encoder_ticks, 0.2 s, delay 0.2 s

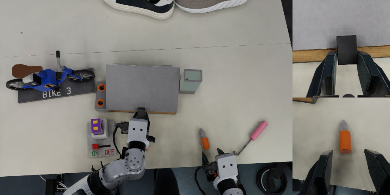R joints 42 -22 -31 -46 27 40 28, 175 -241 34, 82 16 -56, 18 -98 -2, 43. L joints -23 7 -51 -15 -40 32 63, 295 -36 40, 90 -13 -41, -14 -99 0, 23. Camera 133 -46 835, 27 -1 -96, -3 -100 0
2529,1803,1695,1528,2360,2502,2369,43,1786,2130,1464,1877,1591,2417,2769,23

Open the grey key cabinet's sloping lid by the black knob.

2542,1815,1716,1504,2344,2505,2347,42,1786,2130,1464,1877,1591,2417,2768,0
